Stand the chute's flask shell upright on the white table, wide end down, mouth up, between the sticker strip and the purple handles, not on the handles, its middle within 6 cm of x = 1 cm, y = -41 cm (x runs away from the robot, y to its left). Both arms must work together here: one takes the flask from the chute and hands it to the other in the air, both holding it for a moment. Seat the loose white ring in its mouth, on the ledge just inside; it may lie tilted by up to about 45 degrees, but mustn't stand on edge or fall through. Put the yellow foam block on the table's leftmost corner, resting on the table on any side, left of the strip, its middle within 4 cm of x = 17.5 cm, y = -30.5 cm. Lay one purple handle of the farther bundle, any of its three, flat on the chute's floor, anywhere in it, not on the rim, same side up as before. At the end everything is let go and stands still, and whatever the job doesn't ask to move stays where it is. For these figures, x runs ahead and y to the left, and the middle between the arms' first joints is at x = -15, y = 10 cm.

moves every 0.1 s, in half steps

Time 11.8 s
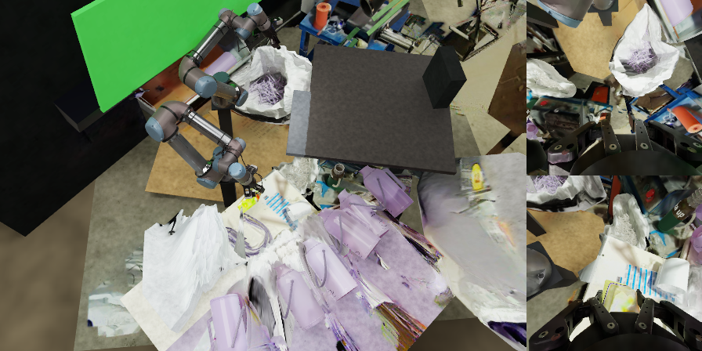C563 R496999490533594509582476448070 L527942696548587505493498600039

R496504504
R498504502
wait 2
R504506504498494502490
R516518512494478504490
R535536525488454508490
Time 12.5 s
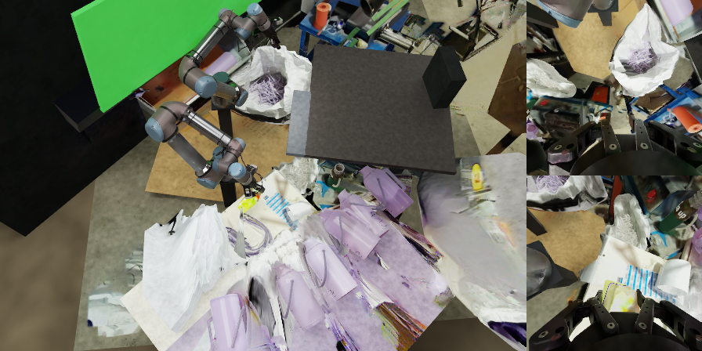C563 R496999490533594509583476450070 L527942696548587505493498600039

R553558543482426514490
R569580563476400518490
R578596580472376521490
R582608598468358521490
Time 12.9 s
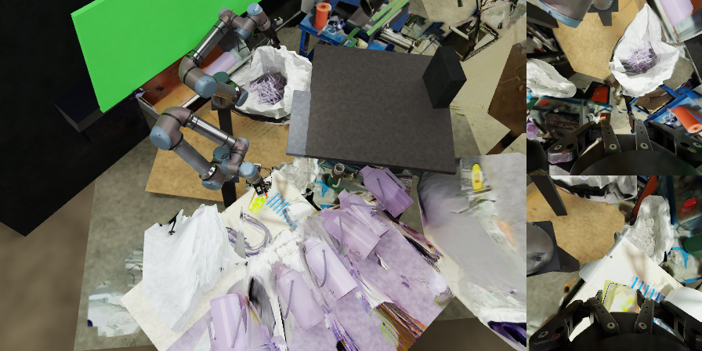C563 R503999497523597511597479487070 L527942696548587505493498600039

R578616610468346521490
R568616617468342521490
R556610617470346521490
R542600609472360519490
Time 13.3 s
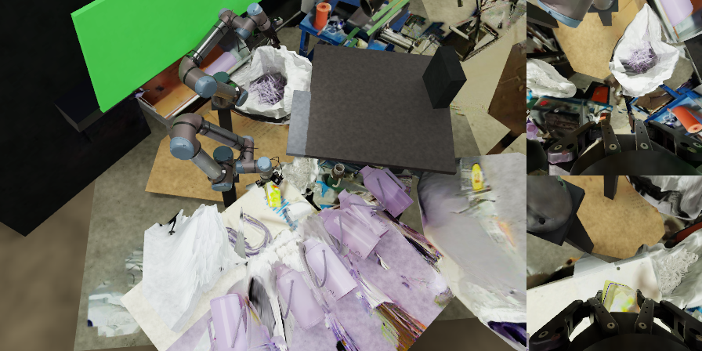C563 R512999510508599508586489550070 L527942696548587505493498600039

R530582593476380516490
R519562572482410512490
R511540546488442508490
R505524526494466504490
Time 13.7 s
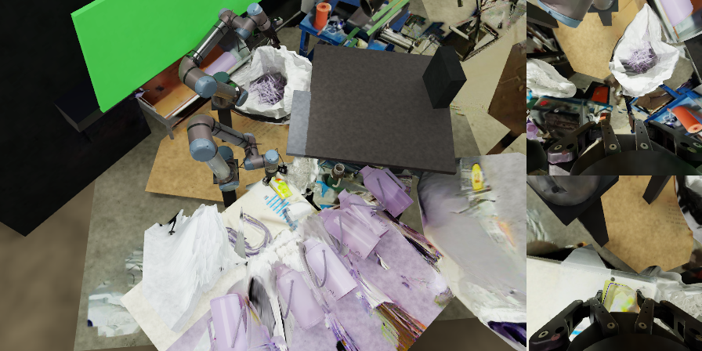C563 R515999519500600501559499581070 L527942696548587505493498600039

R502514514496482502490
R500508506498492500490
R500504504
hold
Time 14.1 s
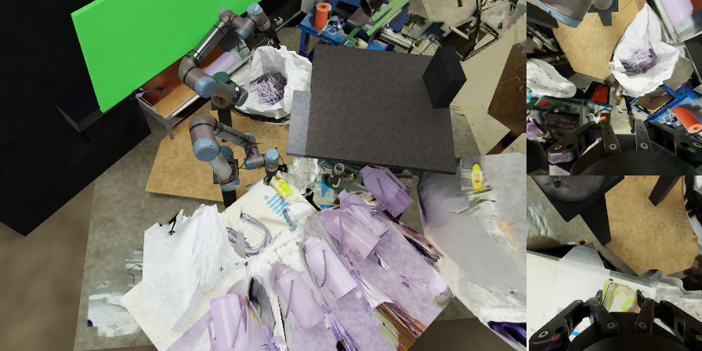C563 R516999520500600500555500584070 L527942696548587505493498600039

hold
hold
hold
R498498500500498500518
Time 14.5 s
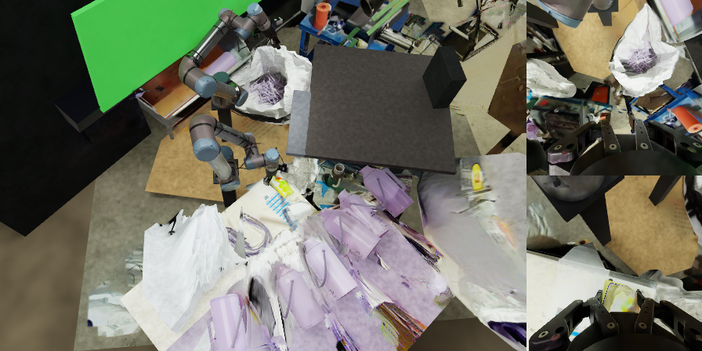C563 R516999520500600500555500584070 L527942696548587505493498600039

R498496500500500500518
R498484500500500500518
R498474498500500502518
R500462500500500500514
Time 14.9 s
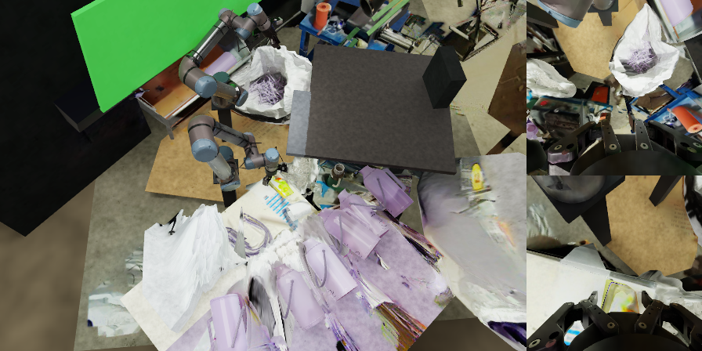C563 R515999520500600500555500584088 L527942696548587505493498600039

R502456500
R502452500
R502450500
R500448500
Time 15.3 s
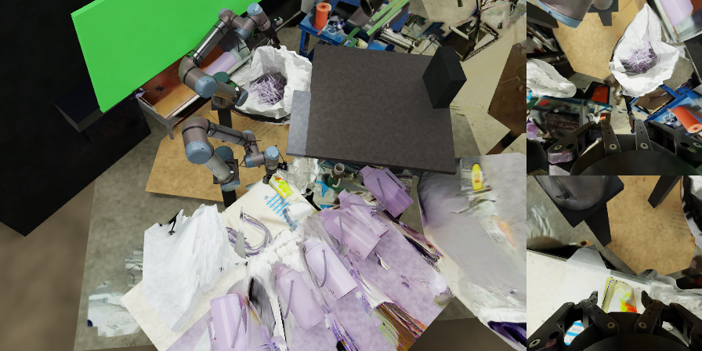C563 R515999520500600500555500584088 L527942696548587505493498600039

R500458500
R500470500
R500482500
R502490500
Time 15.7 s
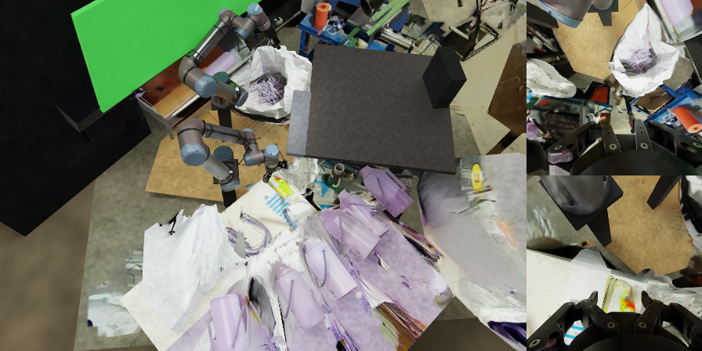C563 R515999520500600500555500584088 L527942696548587505493498600039

R502494500
hold
hold
hold
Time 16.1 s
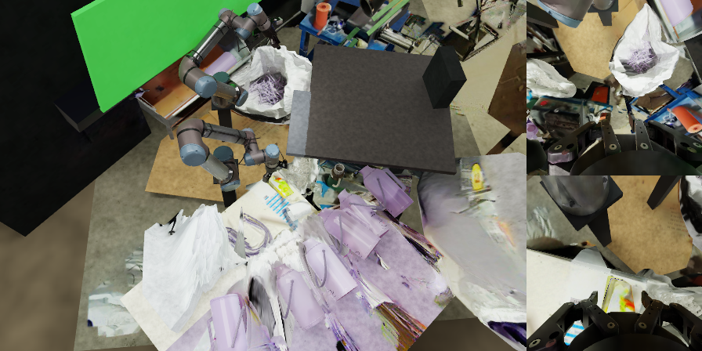C563 R515999520500600500555500584088 L527942696548587505493498600039

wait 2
L500500504
L502500512500504506500
L503500528502508512500
L507500546502514520500
L507500566505522528500
L510502586503530536500
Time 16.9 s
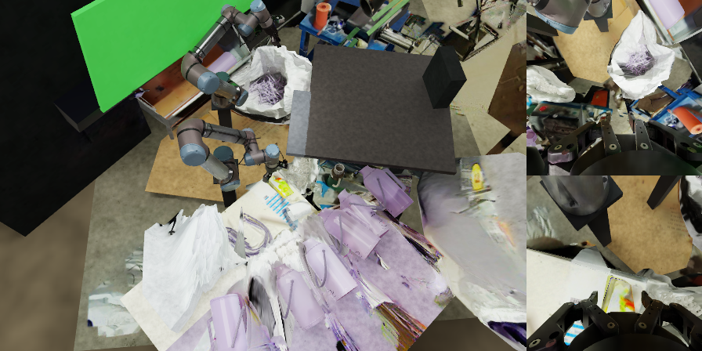C563 R515999520500600500555500584088 L528942701542591503499497600039

L512508606503538544500
L515514626501546550500
L515522642497556556500
L515530658493564560500
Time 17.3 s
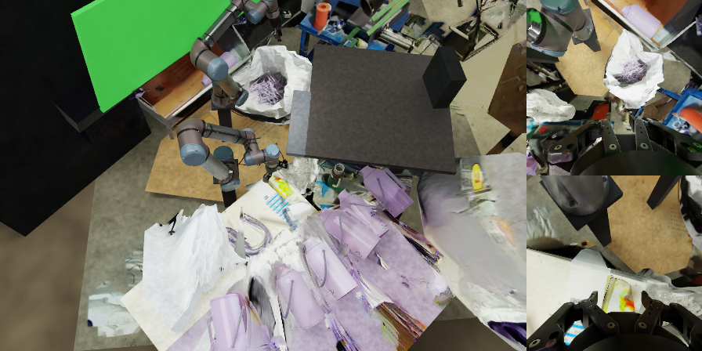C563 R515999520500600500555500584088 L529944715523597498517498598039

L515540670485572564500
L514552682479580566500
L512566690471588567500
L510582696461594567500
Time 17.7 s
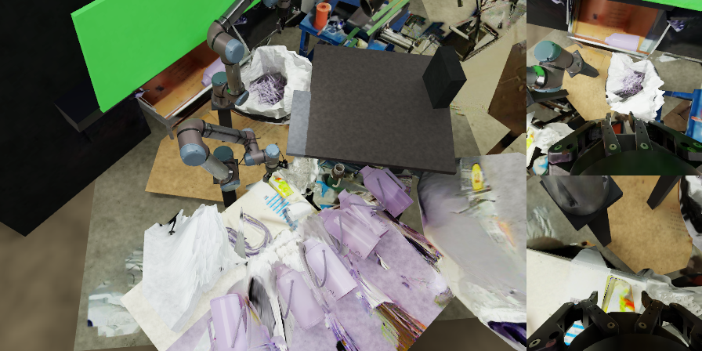C563 R515999520500600500555500584088 L531948733498599490542510590039

L506596700453598565500
L502610700443600563500
L500624698433602561500
L496638694425602558500
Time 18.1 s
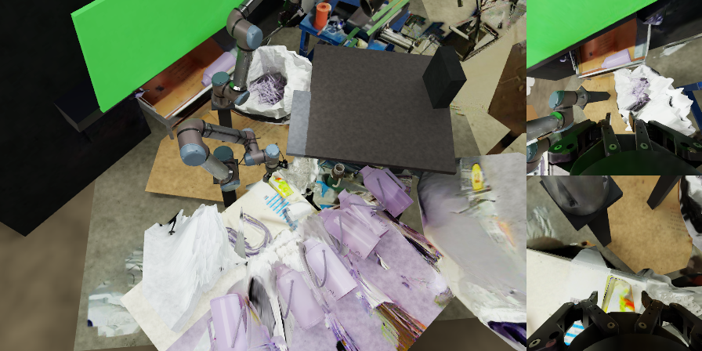C563 R515999520500600500555500584088 L532962760460589477569545557039

L492650686417600554500
L486660678411596550500
L481668666405592546500
L477672655401586544500
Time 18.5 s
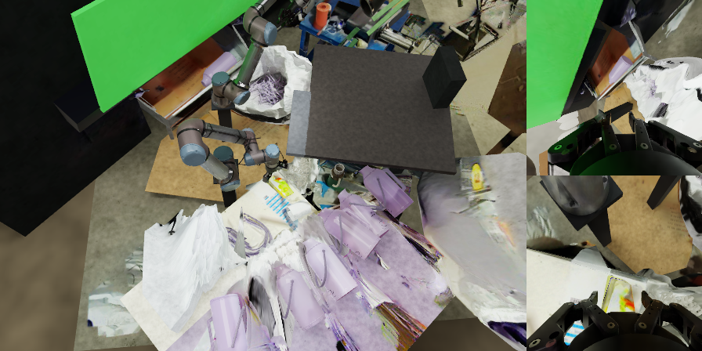C563 R515999520500600500555500584088 L531977779435571472570570513039

L475674639401580540500
L471674625401572536500
L470670609403564532500
L468662593407556530500
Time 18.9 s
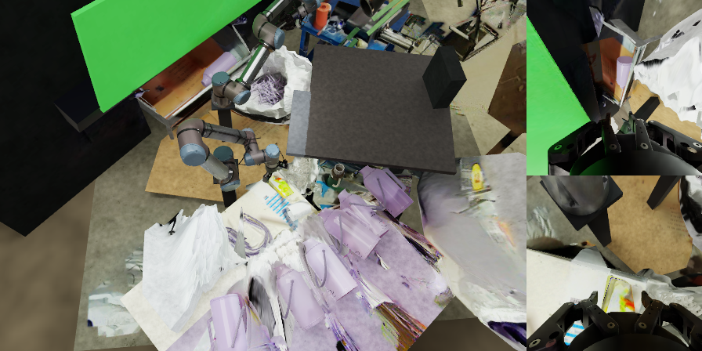C563 R515999520500600500555500584088 L527999797414544473551574456039

L468650579415548526500
L469634565422540522500
L473616551434532519500
L477594538446524515500
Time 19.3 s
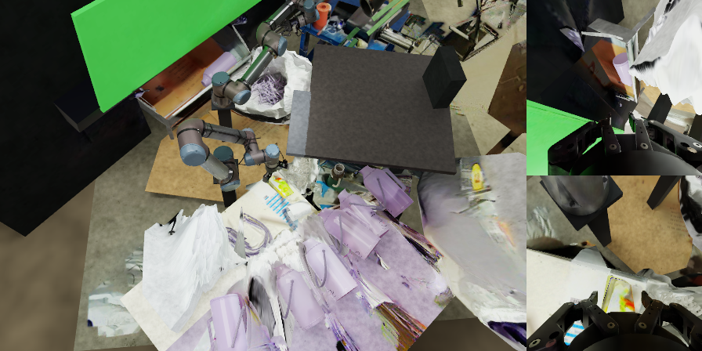C563 R515999520500600500555500584088 L524999805407528477536560429039

L483568526462518511500
L488544516476512506500
L492526508486506504500
L496514504492504502500
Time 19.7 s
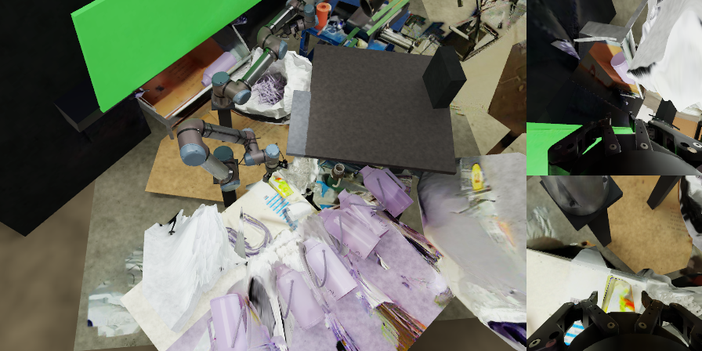C563 R515999520500600500555500584088 L522999808404521480528550418039

L498510502
L498504502
hold
hold
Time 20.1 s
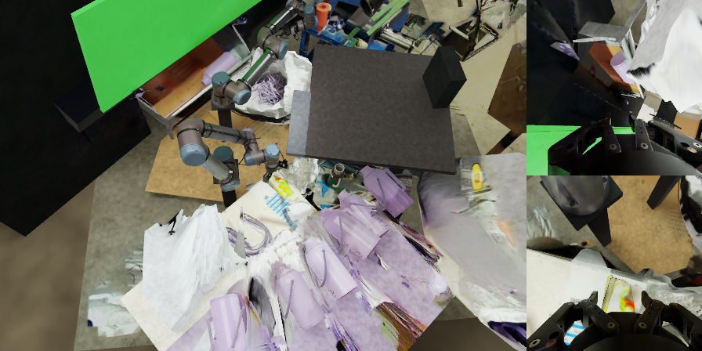C563 R515999520500600500555500584088 L522999808404520481527549417039

hold
L504508508502500496500
L513520532510502486500
L527536567519504470500
L544548613531510453500
L561548657545516439500
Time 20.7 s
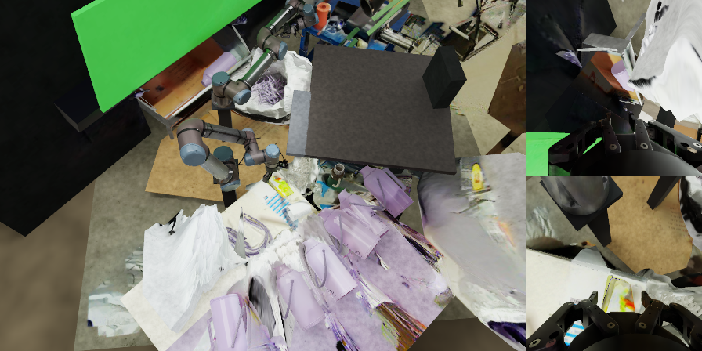C563 R515999520500600500555500584088 L525999815406531484531551420039

L574534693555522429500
L578508716564528425500
L577472722570532425500
L566436713575534430500
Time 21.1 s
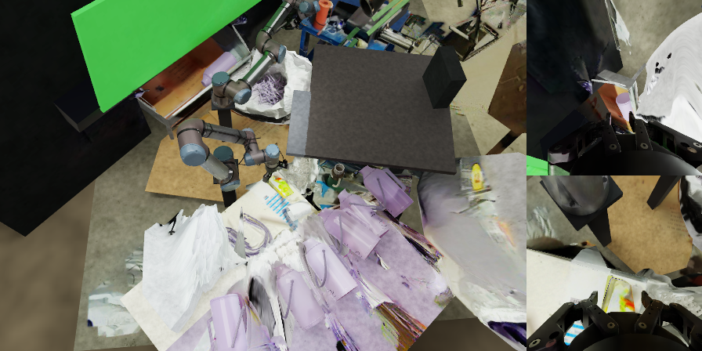C563 R515999520500600500555500584088 L534999840420560505540559430039

L552410689573532440500
L537402651565528453500
L522414610549520467500
L511438568534514479500
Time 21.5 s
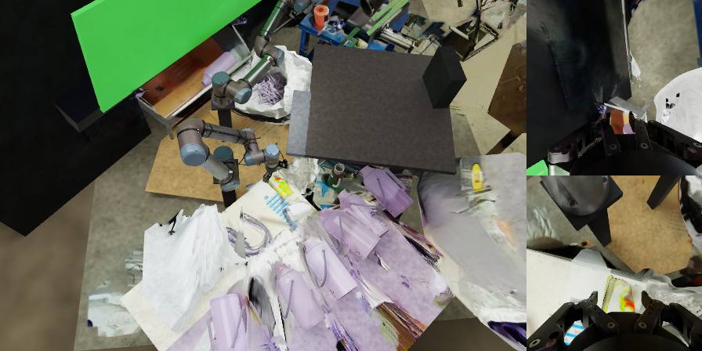C563 R515999520500600500555500584088 L539999859436571531546567442039

L505462538520508490500
L502480518510504494500
L500490508
L500496504
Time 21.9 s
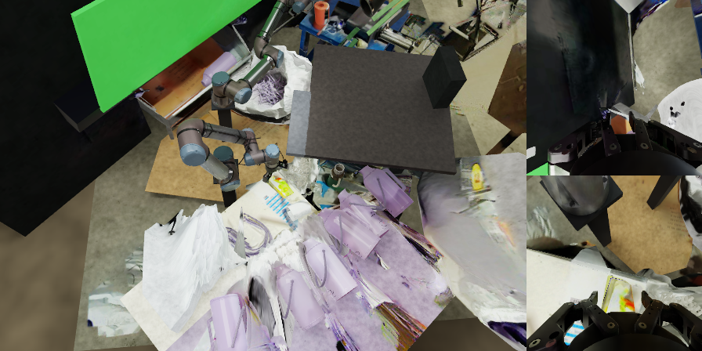C563 R515999520500600500555500584088 L540999863440571537547569445039

hold
hold
hold
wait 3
L470524503500494506500
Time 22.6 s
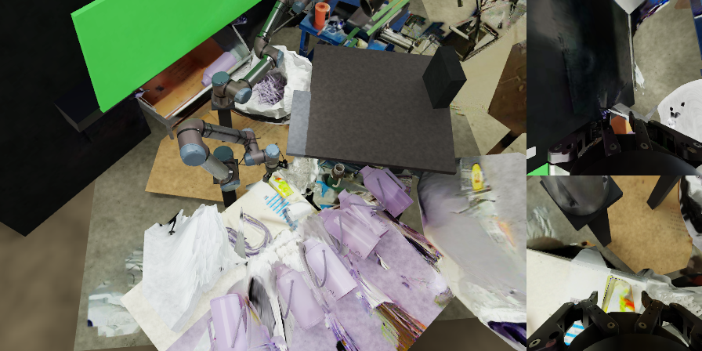C563 R515999520500600500555500584088 L540999863440571537547569445039

L392584504500478518500
L294652496503460534500
L308642496503462530500
L249676477503454540500
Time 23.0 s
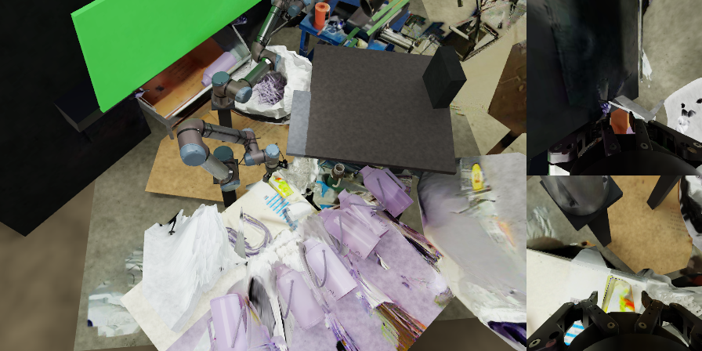C563 R515999520500600500555500584088 L522999863429564529547574451039

L309632476503466532500
L287640460503464536500
L313618458503470532500
L359588465502478524500
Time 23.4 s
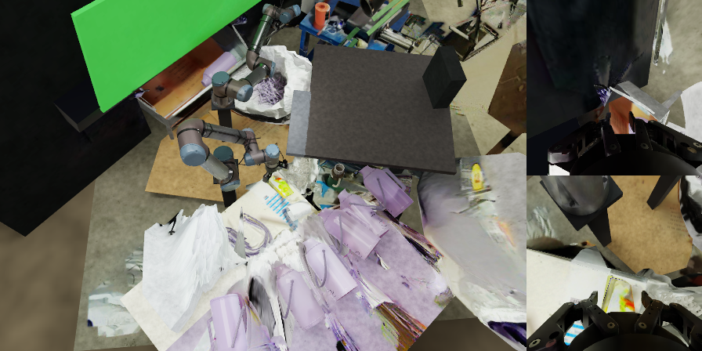C563 R515999520500600500555500584088 L498999860417553518543580459039

L407556476502486516500
L450530485500494510500
L476514492
L488506496
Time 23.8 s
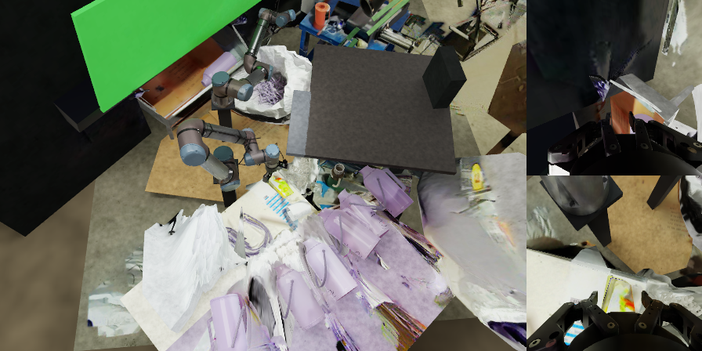C563 R515999520500600500555500584088 L489999857414549515540583461039

L494502498
hold
hold
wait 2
L466526491498492502500
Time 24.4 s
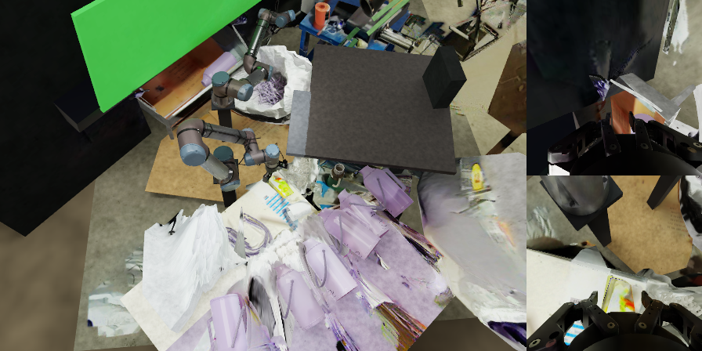C563 R515999520500600500555500584088 L488999857414548515540583461039

L381590462494476506500
L278664417486454512500
L294652420486456510500
L339618433490466508500
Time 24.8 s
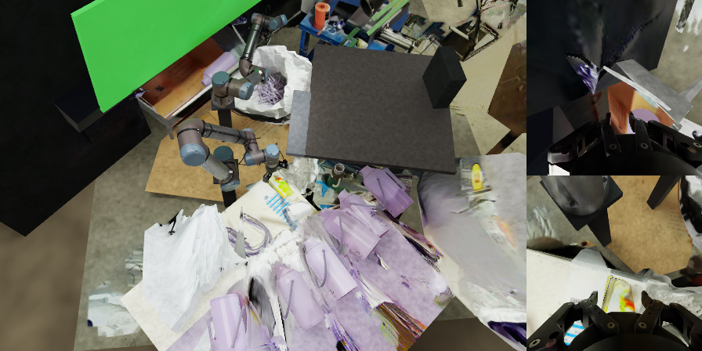C563 R515999520500600500555500584088 L470999851411546501542583463039

L304640394486456512500
L352604415490468510500
L311630376486458514500
L329616377486462512500
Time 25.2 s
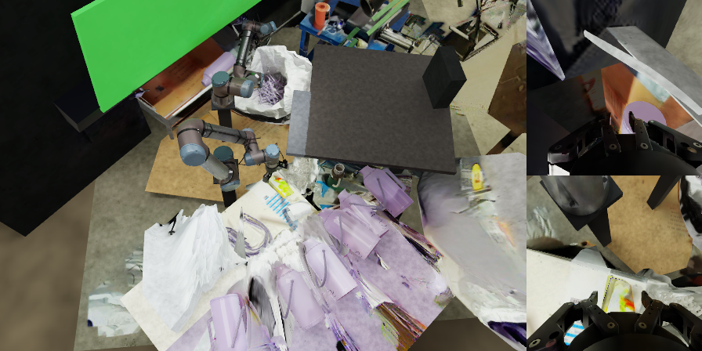C563 R515999520500600500555500584088 L449999840410541485543583465039

L370588401488470510500
L415558430492480506500
L455532461496488504500
L478516480498494502500
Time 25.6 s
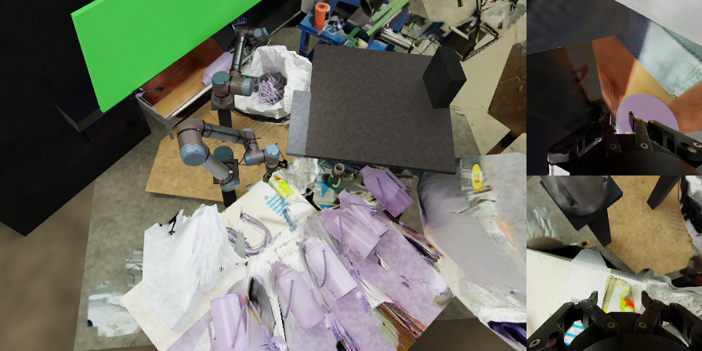C563 R515999520500600500555500584088 L436999830411537475544583466039

L490508490
L496504496
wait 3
L480504486
L443508461
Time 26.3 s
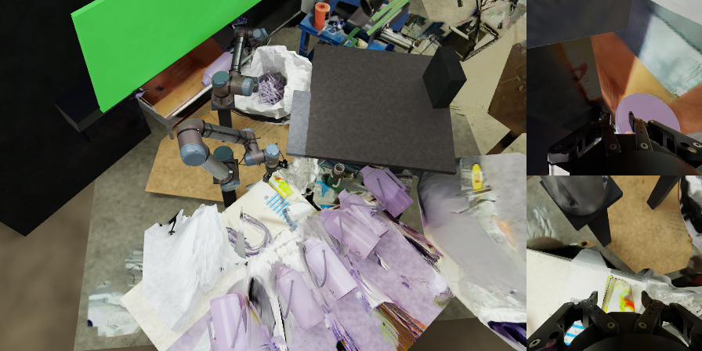C563 R515999520500600500555500584088 L435999829411537474544583467039

L423510448
L431506453
L451504465
L472502481
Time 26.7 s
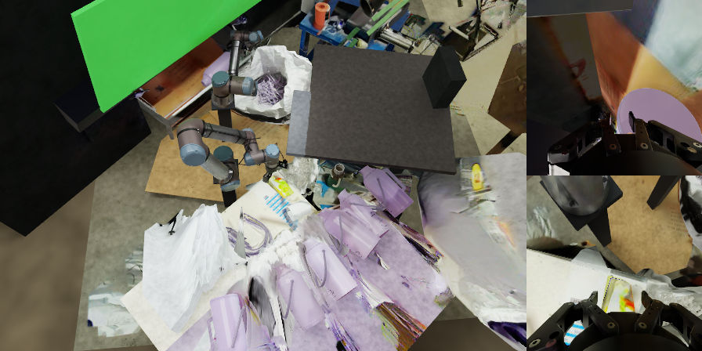C563 R515999520500600500555500584088 L427999824411537474544583467039

L486500490
L494500496
hold
hold
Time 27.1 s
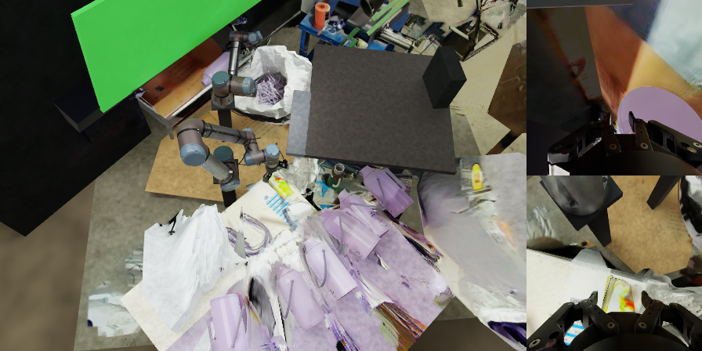C563 R515999520500600500555500584088 L426999822411537474544583467039

hold
R500500500500500500460 L500500500500498500461
R500500500500500500460 L500500500500498500461
R500500500500500500460 L500500500500498500461
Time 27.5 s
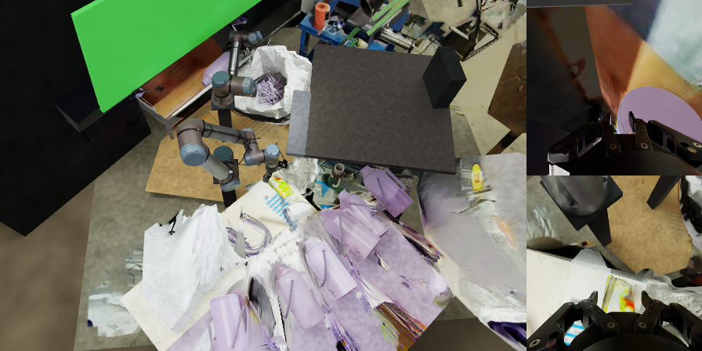C563 R515999520500600500555500584081 L426999822411537474544583467031

hold
R500500500500500500460 L500498502500500498476
R500500500500500500460 L500498502500500498492
R500500500500500500468 L500498502500500500492
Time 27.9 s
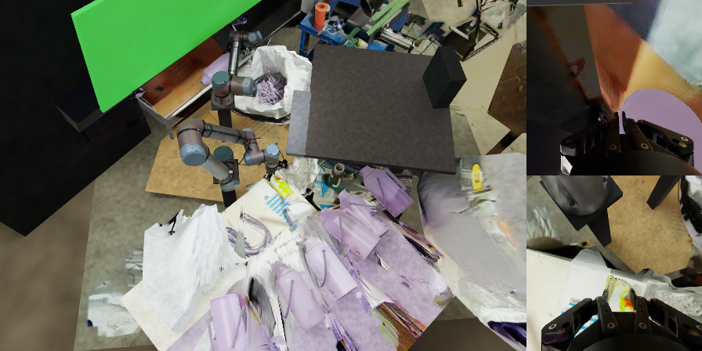C563 R515999520500600500555500584042 L426999822411537473545583467008

R500500500500500500467 L500498502502500500492
R500500500500500500479
R500500500500500500494
hold
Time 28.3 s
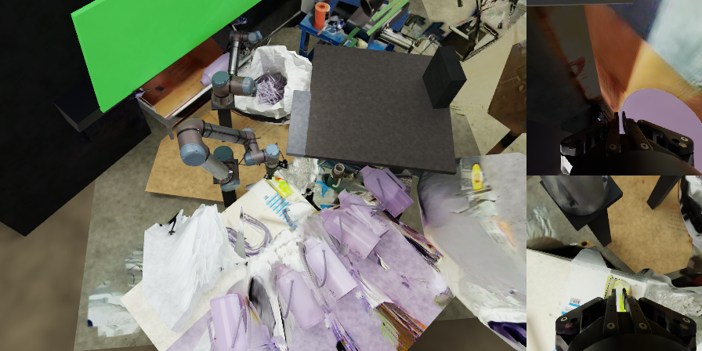C563 R515999520500600500555500584015 L426999823411537473545583467008

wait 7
R502498494
R508494476
R517488450500504500500
R528480415500506500500
R533474377500510500500
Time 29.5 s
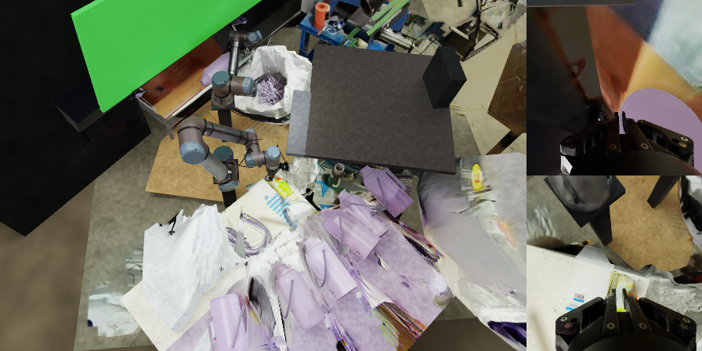C563 R517999515500600500556500583015 L426999823411537473544584468008

R533470341500512500500
R524468305500514500500
R509470274500516500500
R489474252500516500500
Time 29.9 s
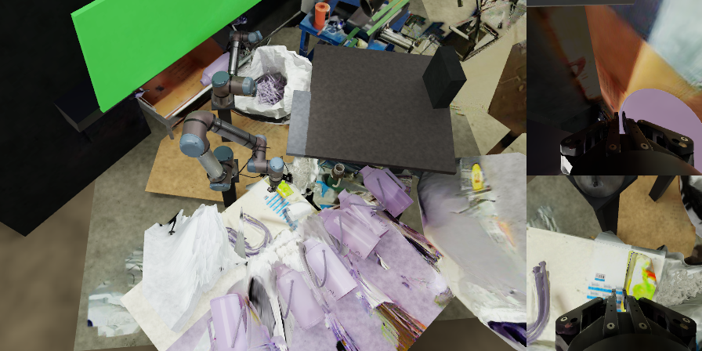C563 R521999498500600500559500580015 L426999823411537473544583467008

R465478239500518500500
R464484297500514500500
R446488301500512500500
R432492311500512500500
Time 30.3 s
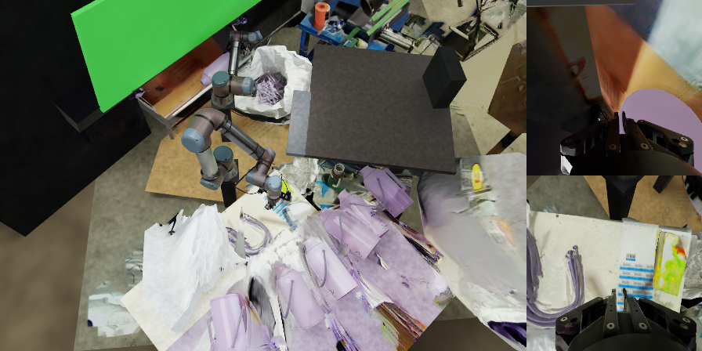C563 R517999467500600500565500576015 L426999823411537473544583467008

R422496316500510500500
R421498336500510500500
R431500371500508500500
R450500415
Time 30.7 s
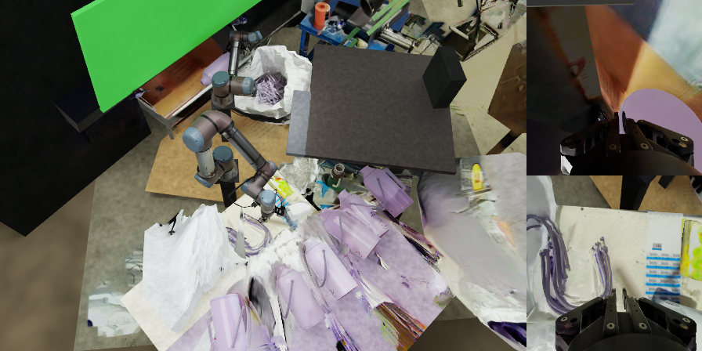C563 R508999447500600500568500573015 L426999823411537473544583467008

R469500451
R483500474
R492500486
R496500494
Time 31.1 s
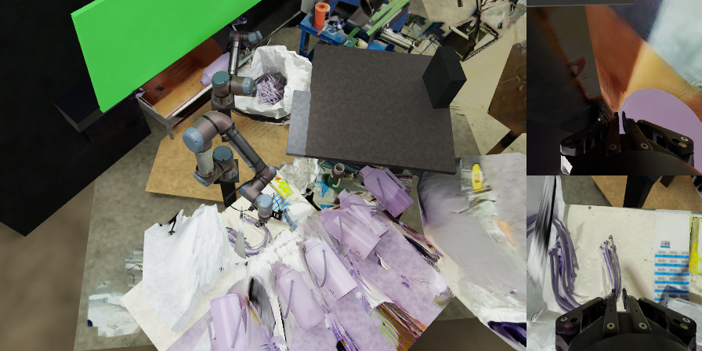C563 R505999443500600500569500572015 L426999823411537473544583467008

R500500496
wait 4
R496528506
R486580516
R480606522
